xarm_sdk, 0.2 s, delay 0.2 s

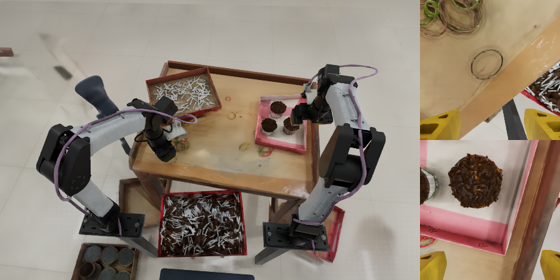R 374 -353 141, 19 2 -98, 9 -100 0, 72. L 247 157 85, 3 -9 -100, -75 -66 4, 48. Camera -177 -38 881, 52 4 -85, 7 -100 0
right.set_servo_cartesian([373.7, -353.4, 141.2, 180.0, -11.0, 5.2])
right.set_gripper_position(645)
left.set_servo_cartesian([247.2, 157.3, 84.7, 177.9, -4.7, -48.4])
left.set_gripper_position(429)

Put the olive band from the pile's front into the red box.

right.set_servo_cartesian([373.8, -353.1, 141.2, 179.9, -11.1, 5.2])
right.set_gripper_position(652)
left.set_servo_cartesian([252.0, 154.5, 91.6, 179.9, -6.8, -49.1])
left.set_gripper_position(432)
